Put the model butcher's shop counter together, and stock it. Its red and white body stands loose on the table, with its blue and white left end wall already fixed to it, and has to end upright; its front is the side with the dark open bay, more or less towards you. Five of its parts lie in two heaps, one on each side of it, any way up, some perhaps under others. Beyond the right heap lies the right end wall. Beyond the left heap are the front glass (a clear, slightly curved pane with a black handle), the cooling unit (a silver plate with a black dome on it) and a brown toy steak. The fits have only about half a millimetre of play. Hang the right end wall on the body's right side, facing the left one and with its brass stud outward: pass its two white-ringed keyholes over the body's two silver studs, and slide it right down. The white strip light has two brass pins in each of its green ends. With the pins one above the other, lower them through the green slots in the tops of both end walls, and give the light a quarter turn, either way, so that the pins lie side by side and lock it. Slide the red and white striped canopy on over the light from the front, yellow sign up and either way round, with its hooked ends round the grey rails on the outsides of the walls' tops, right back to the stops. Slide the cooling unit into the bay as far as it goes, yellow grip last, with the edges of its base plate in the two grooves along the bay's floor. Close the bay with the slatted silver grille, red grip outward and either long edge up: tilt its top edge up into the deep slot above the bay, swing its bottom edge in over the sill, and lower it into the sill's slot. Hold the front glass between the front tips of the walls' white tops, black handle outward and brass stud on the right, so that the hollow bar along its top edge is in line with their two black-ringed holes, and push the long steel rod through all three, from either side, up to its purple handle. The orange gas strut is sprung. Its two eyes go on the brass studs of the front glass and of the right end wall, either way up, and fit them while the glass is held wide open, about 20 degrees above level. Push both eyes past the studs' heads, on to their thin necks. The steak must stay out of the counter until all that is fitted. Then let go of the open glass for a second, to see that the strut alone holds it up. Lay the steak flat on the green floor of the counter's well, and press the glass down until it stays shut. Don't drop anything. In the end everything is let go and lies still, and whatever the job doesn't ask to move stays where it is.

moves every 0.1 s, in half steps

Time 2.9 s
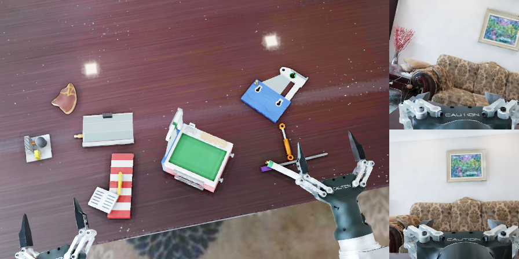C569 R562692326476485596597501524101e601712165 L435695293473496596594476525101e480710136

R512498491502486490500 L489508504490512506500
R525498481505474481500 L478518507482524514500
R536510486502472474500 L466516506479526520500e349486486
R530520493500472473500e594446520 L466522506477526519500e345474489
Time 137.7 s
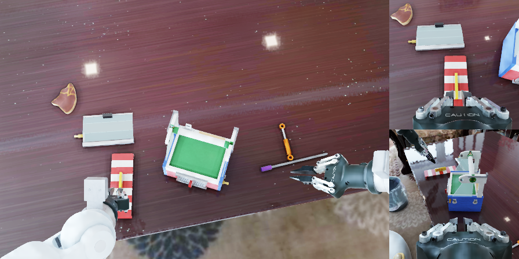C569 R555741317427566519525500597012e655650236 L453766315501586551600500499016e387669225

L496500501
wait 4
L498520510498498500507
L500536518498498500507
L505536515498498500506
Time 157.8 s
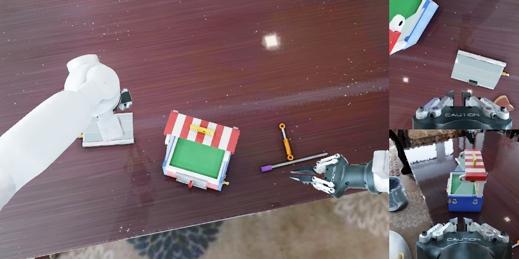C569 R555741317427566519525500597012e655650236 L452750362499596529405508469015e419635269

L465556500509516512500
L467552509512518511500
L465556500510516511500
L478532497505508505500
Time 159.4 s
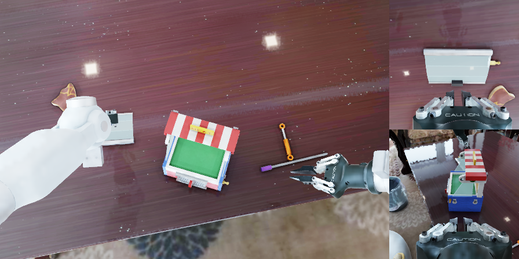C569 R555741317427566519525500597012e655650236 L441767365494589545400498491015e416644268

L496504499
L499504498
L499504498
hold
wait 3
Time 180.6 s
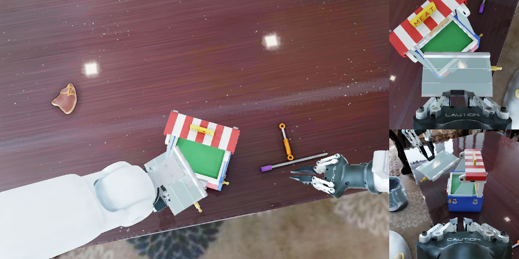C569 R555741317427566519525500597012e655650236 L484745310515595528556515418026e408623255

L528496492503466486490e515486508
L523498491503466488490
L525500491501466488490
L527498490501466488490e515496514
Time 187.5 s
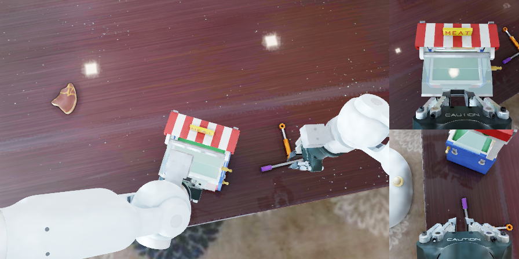C569 R559763329474597501489496599017e640665266 L497744316513590541596499471026e415628263

R502518517500492484500
R510524519501490478500
R498524518501490480500
R504514511498494489500
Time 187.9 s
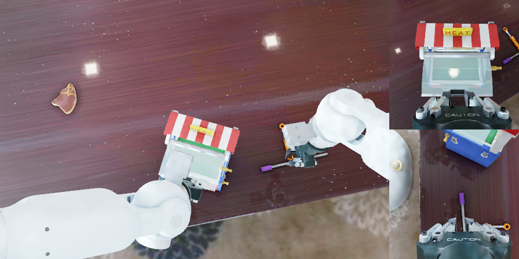C569 R560767332487599500482497598017e634667273 L497744316513590541596499471026e415628263

R504510509500496492500
R507510512501496488500
R501512506499494487500
R502512509500494490500
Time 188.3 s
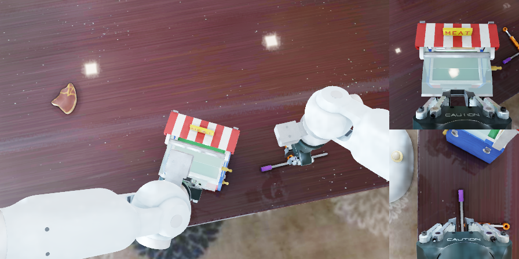C569 R560770334495600500478499598017e630667277 L497744316513590541596499471026e415628263

R504512509500494490500
R504512509500494490500
R502508509499496494500
R503502503
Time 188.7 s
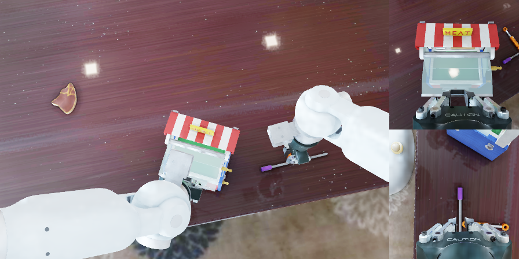C569 R561772335500600500474500597017e627667280 L497744316513590541596499471026e415628263

R503500503
hold
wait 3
R500522500
R498538500
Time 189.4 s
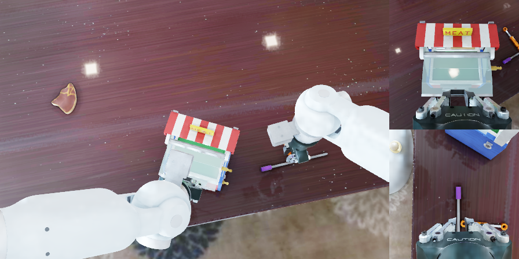C569 R561774336500600500474500597017e627668280 L497744316513590541596499471026e415628263

R499542496
R499534496
R499528498
R500526498
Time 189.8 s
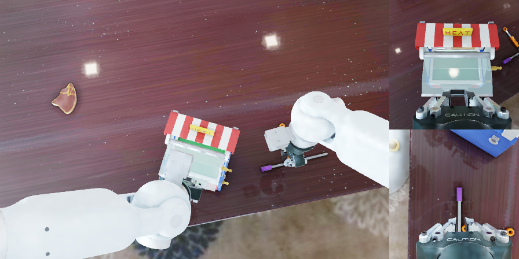C569 R560780336500600500474500597017e625671281 L497744316513590541596499471026e415628263

R500522498
R500514498
R499512498
R499514498
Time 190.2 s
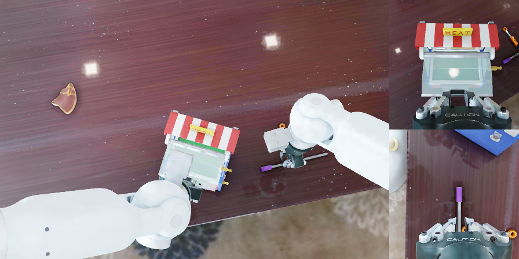C569 R560782336500600500474500597017e624672281 L497744316513590541596499471026e415628263

R499518496
R501518496
R499512498
R499508498
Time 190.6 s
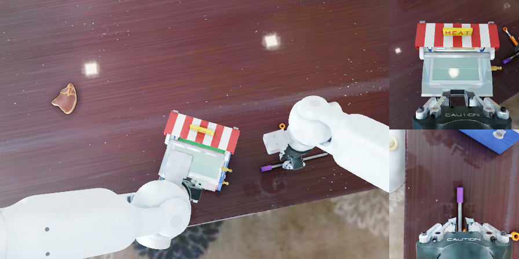C569 R560785335500600500474500597017e624673281 L497744316513590541596499471026e415628263

R498504500
hold
R500504498
R500504498
R500504498
R500504498
R500504498
R500504498
R500504498
R500504498
R500504498
R500504498
R499504496500502500483
R499504496500502500483
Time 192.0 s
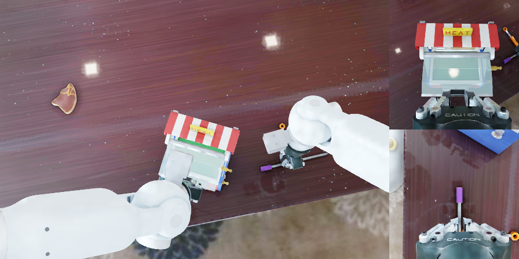C569 R560785336500600500475500597008e624673281 L497744316513590541596499471026e415628263

R499504496500500500490
R499502496500500500495
R499502496500500500495
R501502496498500500495
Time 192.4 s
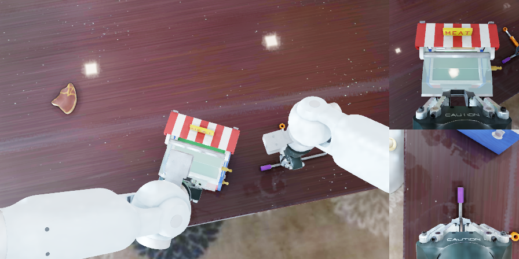C569 R560785336500600500475500597006e624673281 L497744316513590541596499471026e415628263

hold
hold
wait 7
R500482498
R500460498
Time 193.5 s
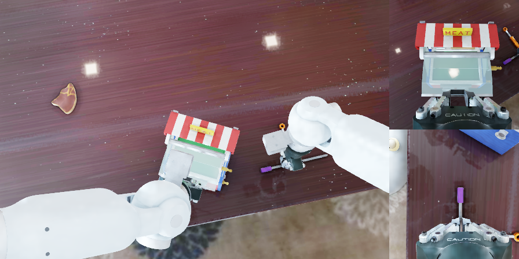C569 R561784334501600498475502597005e624672281 L497744316513590541596499471026e415628263

R506436508502492500495
R513428513504482501495
R525454514504472501495
R529482515502466500495
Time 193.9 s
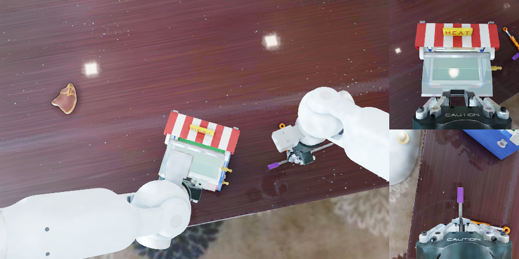C569 R564774335500600499460501592006e628667280 L497744316513590541596499471026e415628263

R535498510500464498495
R536498514502464499495
R538498515502466500495
R537498517502466500495
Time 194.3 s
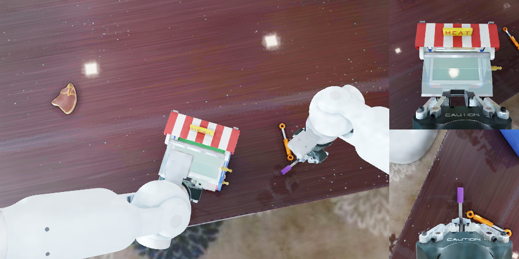C569 R571776336500600499436501577006e630665278 L497744316513590541596499471026e415628263

R537498519502466499495
R535498518502466499495
R535498516502466500495
R537498517502464500495
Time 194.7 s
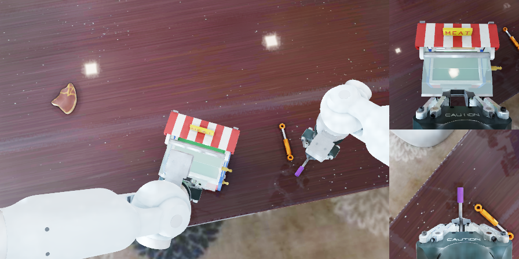C569 R577777337501600499418501557006e631663277 L497744316513590541596499471026e415628263

R537498517502464500495
R535496516502466500495
R537498517502466500495
R535498516502466500495
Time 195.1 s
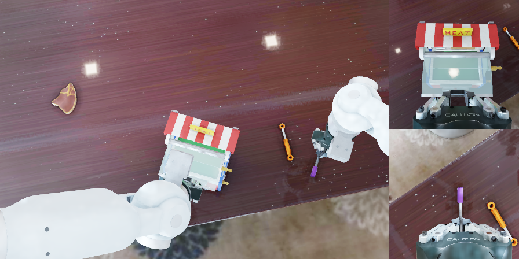C569 R584778339500600499406500533006e632662276 L497744316513590541596499471026e415628263

R535498516502466499495
R535498516502466499495
R535498516502466500495
R538498515502466500495
